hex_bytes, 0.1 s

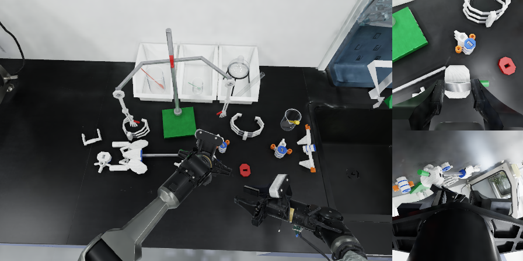R 134 715 177, -83 38 41, -55 -43 -72, 34. L 37 760 299, 19 87 46, 92 1 -39, 35. Camera 839, 0 88 47, 100 0 0

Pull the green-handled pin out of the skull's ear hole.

800800800800800800A897FF7FC7FD800800800FFF
